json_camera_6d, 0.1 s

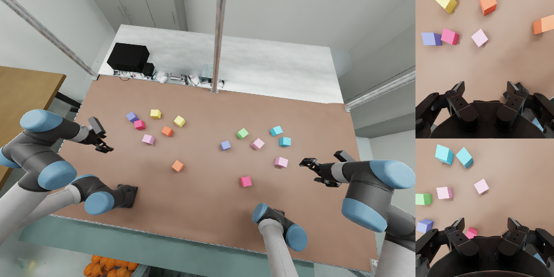R 505 167 596, 3 26 97, 64 74 -21, 85. L -552 26 657, -3 29 96, 63 74 -21, 85. Camera 959, 0 -27 -96
{"right": {"position": [0.505, 0.167, 0.596], "rotation": [0.771, -0.620, 0.145, 0.636, 0.741, -0.213], "gripper": 0.085}, "left": {"position": [-0.552, 0.026, 0.657], "rotation": [0.773, -0.599, 0.209, 0.634, 0.745, -0.210], "gripper": 0.085}}

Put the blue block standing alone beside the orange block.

{"right": {"position": [0.503, 0.163, 0.599], "rotation": [0.759, -0.634, 0.149, 0.651, 0.730, -0.210], "gripper": 0.085}, "left": {"position": [-0.552, 0.026, 0.657], "rotation": [0.773, -0.599, 0.209, 0.634, 0.745, -0.210], "gripper": 0.085}}
